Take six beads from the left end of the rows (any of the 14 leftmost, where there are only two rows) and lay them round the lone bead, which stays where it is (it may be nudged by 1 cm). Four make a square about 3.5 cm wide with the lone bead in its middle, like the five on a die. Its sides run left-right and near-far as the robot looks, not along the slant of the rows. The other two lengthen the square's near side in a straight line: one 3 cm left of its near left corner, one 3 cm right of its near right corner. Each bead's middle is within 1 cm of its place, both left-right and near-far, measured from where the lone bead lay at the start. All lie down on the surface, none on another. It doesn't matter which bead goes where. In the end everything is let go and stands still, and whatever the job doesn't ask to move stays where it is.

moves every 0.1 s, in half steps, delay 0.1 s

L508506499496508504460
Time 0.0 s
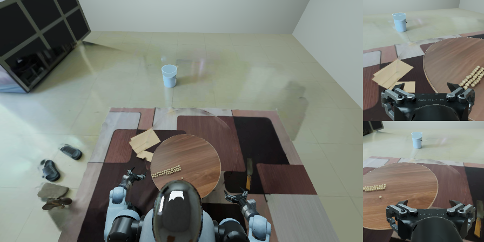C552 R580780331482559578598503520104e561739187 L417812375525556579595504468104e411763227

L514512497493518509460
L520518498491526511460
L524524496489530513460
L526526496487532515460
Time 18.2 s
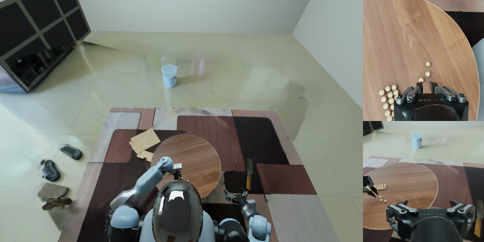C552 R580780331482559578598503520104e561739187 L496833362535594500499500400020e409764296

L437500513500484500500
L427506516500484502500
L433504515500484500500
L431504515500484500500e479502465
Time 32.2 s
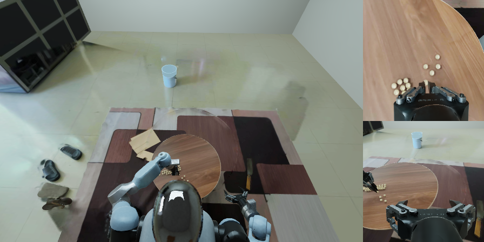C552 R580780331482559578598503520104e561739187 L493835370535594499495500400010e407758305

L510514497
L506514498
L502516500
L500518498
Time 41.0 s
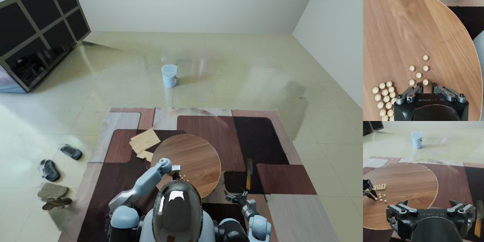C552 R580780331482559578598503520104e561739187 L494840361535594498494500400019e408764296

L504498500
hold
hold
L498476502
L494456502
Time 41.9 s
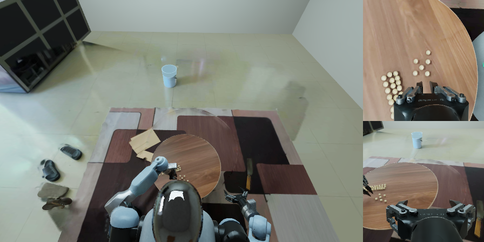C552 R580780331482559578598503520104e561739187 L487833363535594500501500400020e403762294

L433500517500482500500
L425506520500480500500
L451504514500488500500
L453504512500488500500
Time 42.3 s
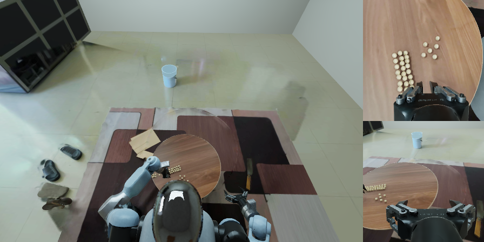C552 R580780331482559578598503520104e561739187 L474833366534594505513500401020e397761289

L443504514500484500500
L429506517500482502500
L455504511500488500500
L463506509500492500500
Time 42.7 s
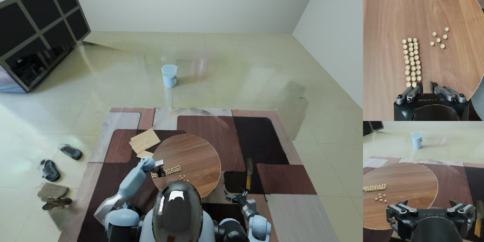C552 R580780331482559578598503520104e561739187 L463833369534594508522500402020e394760285

L465504509500494500500
L463504511500492502500e499504488
L471504508500494502500e503506488
L480504504498496500500
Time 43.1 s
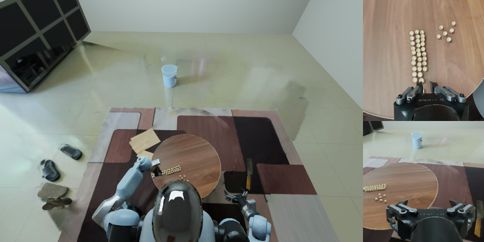C552 R580780331482559578598503520104e561739187 L457834371533594510527501404020e392759283

L486504501
L486502503
L484502503
L480502504
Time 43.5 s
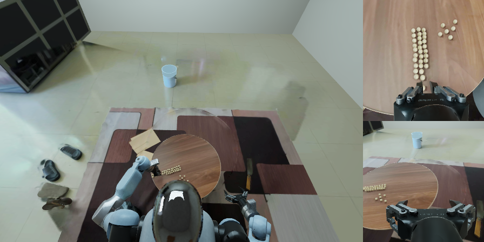C552 R580780331482559578598503520104e561739187 L454834372533594510528500404020e392759283

L480502504
L484502503
L490502501
L496502500
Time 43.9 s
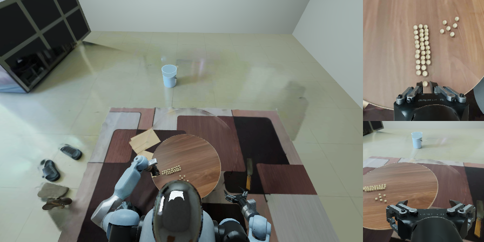C552 R580780331482559578598503520104e561739187 L452834372533594510528500404020e392759283

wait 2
L498514500
L498528500
L498530500
L498526498
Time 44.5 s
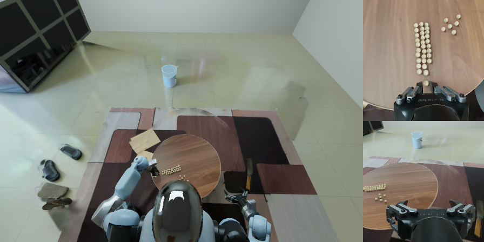C552 R580780331482559578598503520104e561739187 L451837373533594510528500404020e392759282

L500514498500498500480
L502506498500498500480
L500502500500500500488
L500502500500500500491
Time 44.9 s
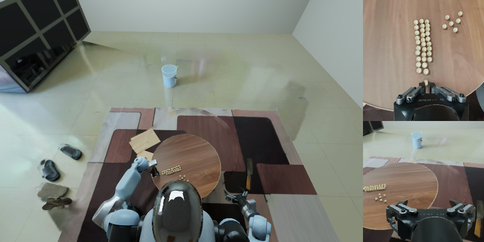C552 R580780331482559578598503520104e561739187 L451840372533594510528500404010e393760282

L500502500500500500491
L500502500500500500491
L500476500
L500448500
L500456504
L500482506
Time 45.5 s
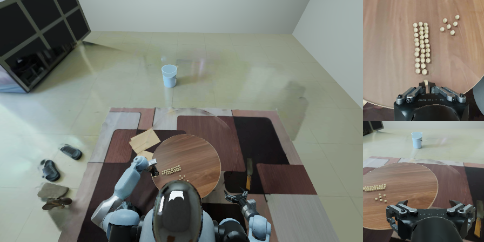C552 R580780331482559578598503520104e561739187 L451835372533594509528500404010e392759282

hold
hold
L521498492500502500491
L543498485500506500491
L567498479500514500491
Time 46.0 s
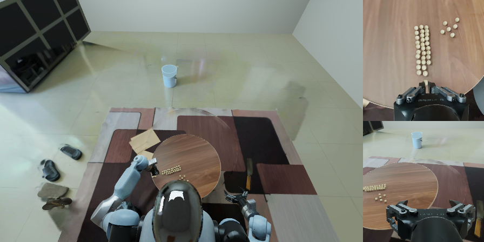C552 R580780331482559578598503520104e561739187 L453833372533594510528500404010e392759283

L573496478500520500491
L569494481500522500491
L567496481502522500491
L569498481502522500491
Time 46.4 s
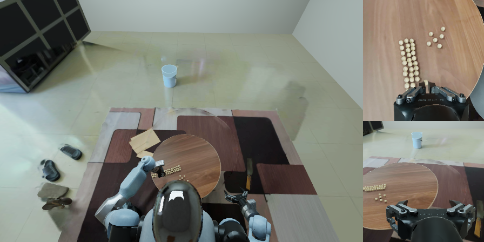C552 R580780331482559578598503520104e561739187 L466833368534594505515500401010e396760286

L569498479500522498491
L563500483500520500491
L551506486500518500491
L545506485500516500491
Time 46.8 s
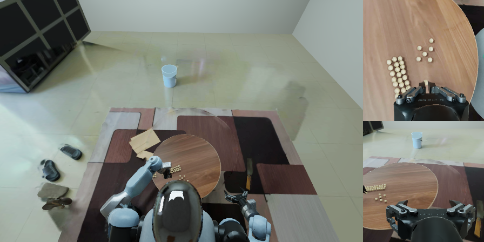C552 R580780331482559578598503520104e561739187 L479833364535594501501501400010e400762291

L525504490500508502491
L520510494
L516516495500502500491e503498510
L516516495e503498510
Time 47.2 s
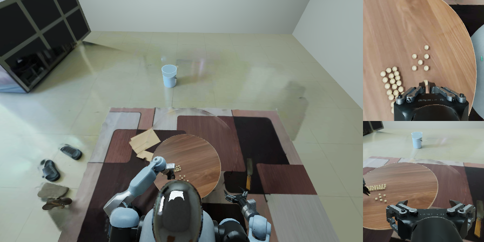C552 R580780331482559578598503520104e561739187 L485835362535594499496501400010e403762293

L508514497
L506510500500502500491
L504512500
L500514500
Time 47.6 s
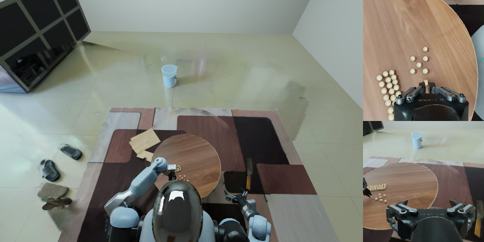C552 R580780331482559578598503520104e561739187 L487837361535594498495500400010e404762293

L502516500
L502512498
L502506498500500500514
L500504500500500500512
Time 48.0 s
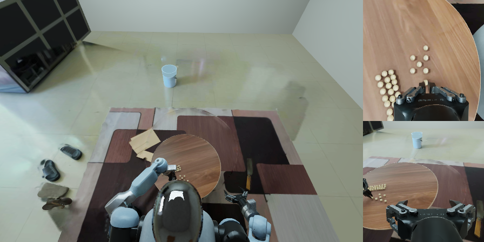C552 R580780331482559578598503520104e561739187 L487839361535594498495500400010e404763293

L500502498500500500509
hold
hold
hold
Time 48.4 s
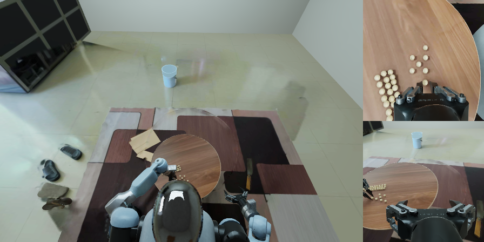C552 R580780331482559578598503520104e561739187 L487840361535594498495500400019e404763293

L500482500
L500462500
L491434491
L483416481
L467420464502502500540
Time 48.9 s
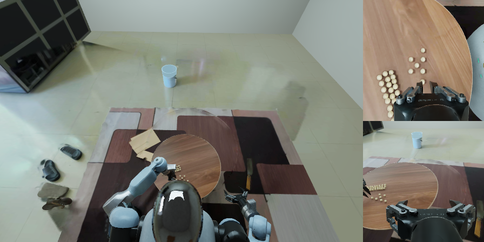C552 R580780331482559578598503520104e561739187 L486831359534594498495500400019e400761293

L458432447502502500540
L455448441500500500540
L462456447500500500540e445472462
L471468460500500500540e462480469
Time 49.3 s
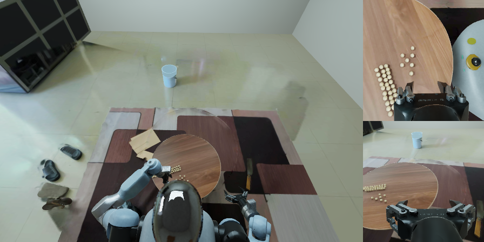C552 R580780331482559578598503520104e561739187 L477819350534594498495500400066e390756287

L480476469500500500530
L491488485500500500516
L498496496500500498505e490492499
L498500500e490490505
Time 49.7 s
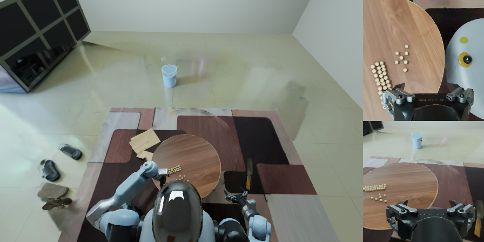C552 R580780331482559578598503520104e561739187 L474815344535594498494500400102e386755282

L494500500
hold
hold
hold
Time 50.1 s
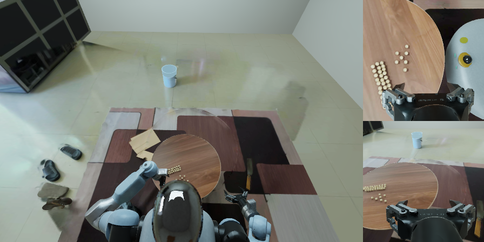C552 R580780331482559578598503520104e561739187 L474815345535594498494500400102e385754282

hold
hold
hold
hold
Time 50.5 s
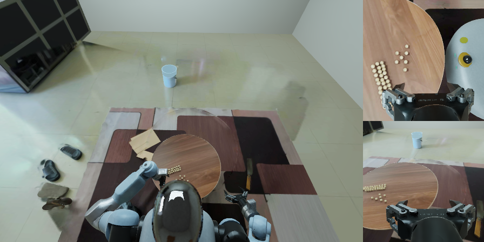C552 R580780331482559578598503520104e561739187 L474815345535594498494500400102e385753282

hold
hold
hold
hold
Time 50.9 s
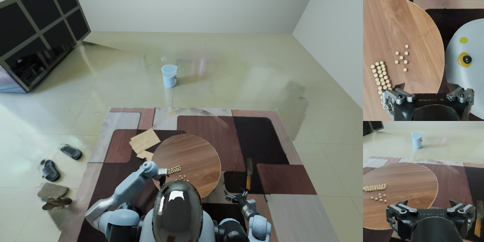C552 R580780331482559578598503520104e561739187 L474815344535594498494500400102e385753282

hold
hold
hold
hold
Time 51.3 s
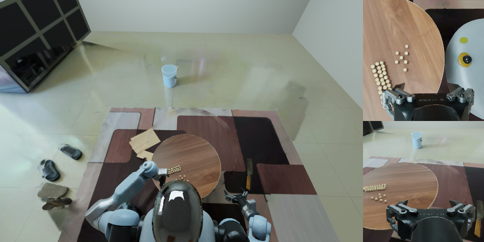C552 R580780331482559578598503520104e561739187 L474815344535594498494500400102e385753282

done
